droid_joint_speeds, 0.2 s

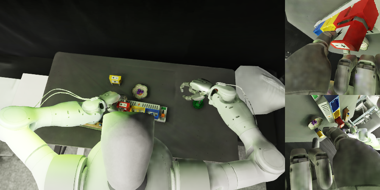R joints 72 -77 8 94 -82 15 28, 423 -262 190, -10 57 -81, -99 -17 0, 20, tips -49 -76 197, -46 -102 196, -29 -73 101, -9 -77 96, 10 -85 87. L joints 107 -51 -45 115 -73 -18 -18, 375 58 116, -7 -45 -89, 99 -15 -1, 30, tips -46 77 196, -46 117 195, -23 80 98, -2 81 92, 15 86 84. Camera 33 -36 1199, 35 -1 -94, 1 -100 1

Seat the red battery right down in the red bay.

[0.00, 0.00, 0.00, 0.00, 0.00, 0.00, 0.00, 0.77, 0.000, 0.000, 0.000, 0.000, 0.000, 0.000, 0.000, 0.000, 0.000, 0.000, 0.000, 0.000, 0.000, 0.000, 0.000, -0.15, 0.09, -0.02, -0.12, -0.05, -0.12, 0.03, 1.00, 0.000, 0.000, 0.000, 0.000, 0.000, 0.000, 0.000, 0.000, 0.000, 0.000, 0.000, 0.000, 0.000, 0.000, 0.000]
